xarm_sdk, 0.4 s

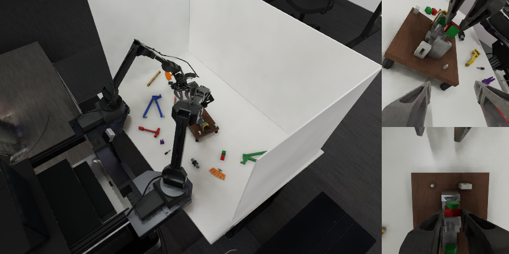R 366 5 124, 4 29 -96, 99 -16 0, 19. L 371 121 95, -34 -89 -32, -82 11 56, 55. Camera -222 -696 1231, 36 46 -81, 79 -61 0
right.set_servo_cartesian([365.8, 4.9, 123.7, -179.9, -16.9, 80.9])
right.set_gripper_position(246)
left.set_servo_cartesian([370.6, 120.9, 94.5, 120.1, -50.1, -44.8])
left.set_gripper_position(691)

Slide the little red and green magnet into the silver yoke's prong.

right.set_servo_cartesian([366.0, 6.0, 118.6, -179.7, -16.6, 80.4])
right.set_gripper_position(0)
left.set_servo_cartesian([370.7, 120.8, 94.7, 120.3, -50.1, -44.9])
left.set_gripper_position(700)
